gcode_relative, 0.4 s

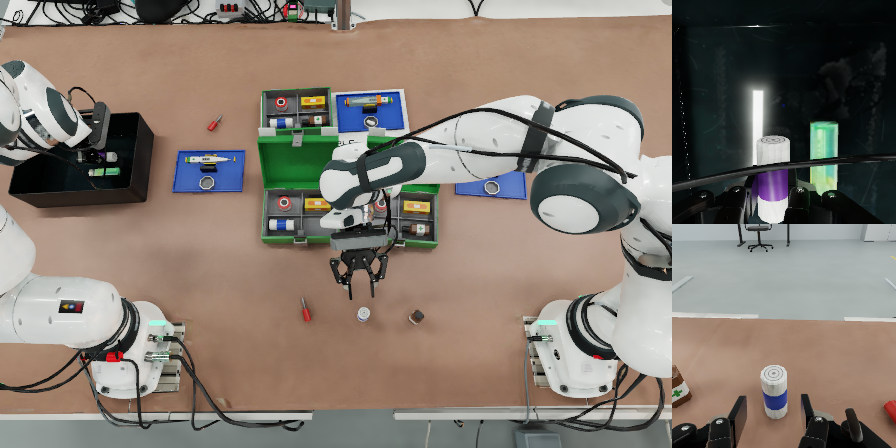R 76 -26 70, -87 -8 -49, -9 100 0, 50. L 484 707 29, 1 1 -100, -100 -5 -1, 27. Camera -99 25 1034, 35 1 -94, 0 -100 -1

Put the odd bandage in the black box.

T1 G91 G1 X-0.3 Y0.0 Z-0.1 A0.0 B0.0 C0.0 S50.2
T2 G91 G1 X-1.7 Y1.9 Z1.9 A0.2 B-0.1 C0.1 S38.9
